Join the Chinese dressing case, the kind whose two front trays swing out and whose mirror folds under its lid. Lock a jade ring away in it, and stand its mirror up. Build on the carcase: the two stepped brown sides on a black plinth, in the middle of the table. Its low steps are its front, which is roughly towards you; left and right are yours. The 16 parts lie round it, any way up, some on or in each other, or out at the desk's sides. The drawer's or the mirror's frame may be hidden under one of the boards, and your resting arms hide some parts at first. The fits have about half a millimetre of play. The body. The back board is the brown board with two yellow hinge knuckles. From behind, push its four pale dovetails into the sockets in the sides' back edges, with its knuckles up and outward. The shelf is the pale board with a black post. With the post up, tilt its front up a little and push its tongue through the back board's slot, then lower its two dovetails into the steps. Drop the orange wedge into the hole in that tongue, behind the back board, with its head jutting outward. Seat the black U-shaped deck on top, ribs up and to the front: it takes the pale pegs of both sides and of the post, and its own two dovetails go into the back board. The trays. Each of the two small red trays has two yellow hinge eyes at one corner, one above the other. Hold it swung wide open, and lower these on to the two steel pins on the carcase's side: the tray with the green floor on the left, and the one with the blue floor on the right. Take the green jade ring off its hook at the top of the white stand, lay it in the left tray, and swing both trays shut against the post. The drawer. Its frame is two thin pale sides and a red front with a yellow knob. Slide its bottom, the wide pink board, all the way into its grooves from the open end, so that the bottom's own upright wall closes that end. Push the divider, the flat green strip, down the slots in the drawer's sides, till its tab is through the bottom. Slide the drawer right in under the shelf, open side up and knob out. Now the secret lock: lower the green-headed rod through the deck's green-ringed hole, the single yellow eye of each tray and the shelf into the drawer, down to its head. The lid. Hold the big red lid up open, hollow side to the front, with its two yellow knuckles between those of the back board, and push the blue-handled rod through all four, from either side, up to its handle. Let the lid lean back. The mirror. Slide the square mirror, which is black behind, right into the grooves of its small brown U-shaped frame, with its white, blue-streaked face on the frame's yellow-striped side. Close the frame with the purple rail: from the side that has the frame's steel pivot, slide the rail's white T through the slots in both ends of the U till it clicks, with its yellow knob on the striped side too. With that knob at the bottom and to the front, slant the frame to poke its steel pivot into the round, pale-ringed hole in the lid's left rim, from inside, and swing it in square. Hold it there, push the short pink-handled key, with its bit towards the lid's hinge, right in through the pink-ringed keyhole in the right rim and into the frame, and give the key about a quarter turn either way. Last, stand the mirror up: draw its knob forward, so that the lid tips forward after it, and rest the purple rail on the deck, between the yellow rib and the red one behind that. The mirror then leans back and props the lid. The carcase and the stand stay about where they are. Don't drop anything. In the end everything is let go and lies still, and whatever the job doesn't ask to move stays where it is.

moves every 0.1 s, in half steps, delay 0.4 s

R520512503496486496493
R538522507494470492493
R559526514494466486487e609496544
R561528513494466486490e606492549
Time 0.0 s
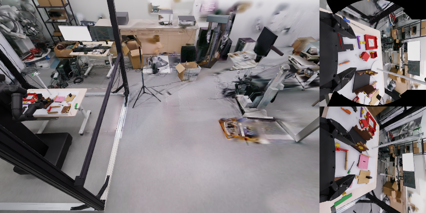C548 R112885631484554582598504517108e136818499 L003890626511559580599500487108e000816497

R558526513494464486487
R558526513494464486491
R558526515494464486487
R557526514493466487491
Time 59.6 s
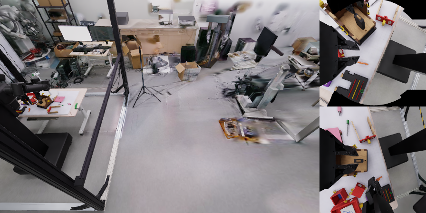C548 R061896644492597476404500529032e141814620 L027912628513598488408508462026e000814596

L484514482504510504500
L487512490504508504500
L484512493506508506500
L486512489504506504500
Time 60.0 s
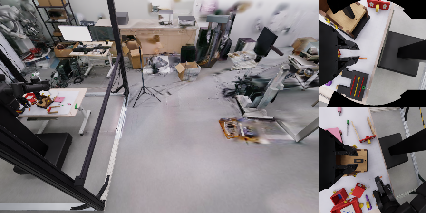C548 R061896644492597476404500529032e141814620 L024917622506600493404504474026e000815594

L486510492504506504500e496506484
L487510493504506504500e497506486
L489508494504504504500
L489506497504504504500
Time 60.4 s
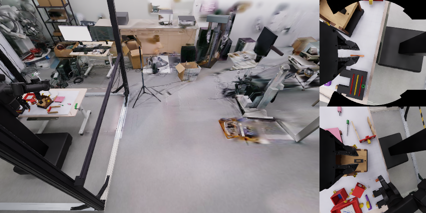C548 R061896644492597476404500529032e141814620 L022920619503600496402502480026e000815592

L487508496503504503500
L489506497
L490502501
L493498504
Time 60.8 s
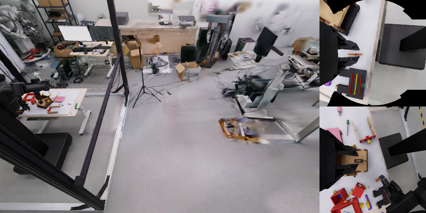C548 R061896644492597476404500529032e141814620 L020922617501600499401501484026e000817590

L494498506
L496498507
L496498507
L496498507
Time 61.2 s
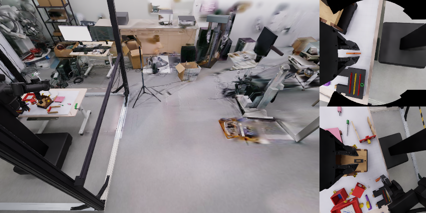C548 R061896644492597476404500529032e141814620 L020923616501600499401500485026e000817590

L496498507
L496498507
L494500506
L494500506
L496498504
L497498503
L497500503
L499500504
L499500504
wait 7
L499510501501502501500
L500518503
L503518500
L503518497
L503514497
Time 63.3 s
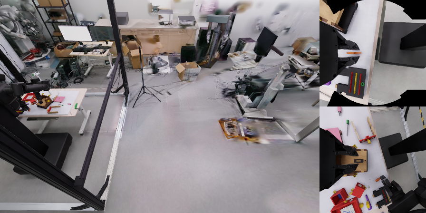C548 R061896644492597476404500529032e141814620 L019923617500600500401500485026e000817590

L503512494
L503514494
L503516494
L503512494500500500474
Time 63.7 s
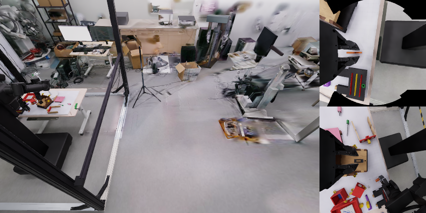C548 R061896644492597476404500529032e141814620 L019926618499600500401499485026e000818591

L503506494500500500474
L503502494500500500482
L503500497500500500494
L503502497500500500494
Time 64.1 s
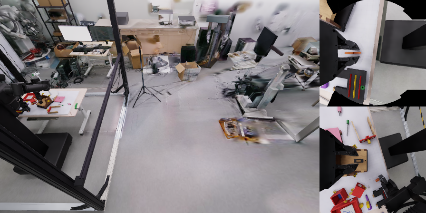C548 R061896644492597476404500529032e141814620 L019928618499600500401499485019e000819591

L503502494499502499494
L503502494
L501502496
hold
hold
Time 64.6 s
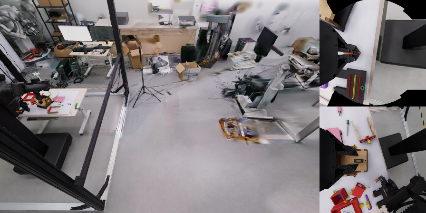C548 R061896644492597476404500529032e141814620 L019929618500600500401500486007e000819591

R490486496489506509500 L499478499500504500494
R480470492480514517500 L496456501501510499494
R479464496477518523500 L489458511504524499494
R479464493477518523500 L483470520507534499494
R482466493477518523500 L482476521507536499494
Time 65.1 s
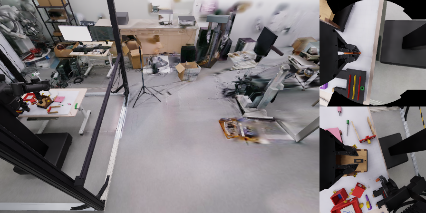C548 R060894643488595471405498532032e141814619 L019926617500600500401500488007e000817591

R479464493476516524500 L479476518506536497494
R479464493476518524500 L484468518506538497494
R479464493477518523500 L487462518507538499494
R480464492477518523500 L497448517510538499494
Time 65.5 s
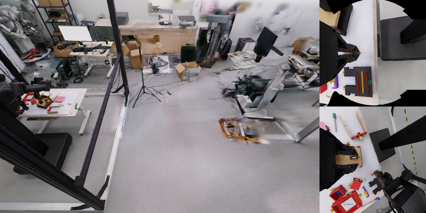C548 R055887641471587460410490543032e143815618 L016921619501600503400501509007e000813592

R480466492477518523500 L499440516510536499494
R482468493476516521496 L509432514510534496494
R482470493477514520500 L513426516510532496494
R487480496486510514500 L511444511508522497494e492486497
